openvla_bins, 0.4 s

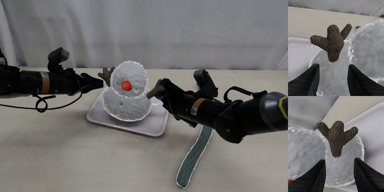R 57 10 557, -51 -16 84, 55 69 47, 34. L -148 -36 591, 68 -3 73, 73 -1 -68, 35. Camera 498, 3 -75 -66

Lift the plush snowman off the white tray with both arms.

115 121 144 125 122 126 88 143 126 142 126 124 128 87
